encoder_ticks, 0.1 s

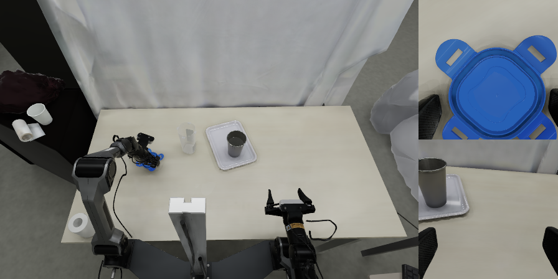R joints -1 0 1 -1 20 -5, 177 -299 178, 95 0 -30, 2 -100 8, 99. L joints 0 114 -63 -16 30 36, 392 266 22, 23 -10 -97, -41 -91 0, 98. Camera -119 -32 990, 54 1 -84, 1 -100 0
2031,2045,2055,2033,2277,1994,99,2046,3342,1328,1866,2387,2463,98

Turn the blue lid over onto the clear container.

2031,2045,2055,2033,2277,1994,99,2042,3355,1332,1853,2361,2480,99
